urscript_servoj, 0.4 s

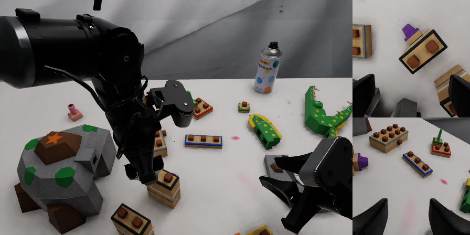R joints -3 82 -11 -55 -48 11, 270 -175 104, 67 57 -48, 70 -70 13, 44. L joints -42 106 -81 0 65 32, 287 58 136, 10 -5 -99, -95 -31 -8, 79. Camera 27 -15 471, 73 4 -68, 0 -100 -5
servoj([-0.0444, 1.4299, -0.1833, -0.9518, -0.8319, 0.1951]) # right
rq_move(144) # right
servoj([-0.7245, 1.8484, -1.4084, 0.0052, 1.1383, 0.5502]) # left
rq_move(52) # left

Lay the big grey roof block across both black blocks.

rq_move(142) # right
servoj([-0.6786, 1.9346, -1.5378, 0.0313, 1.1526, 0.2292]) # left
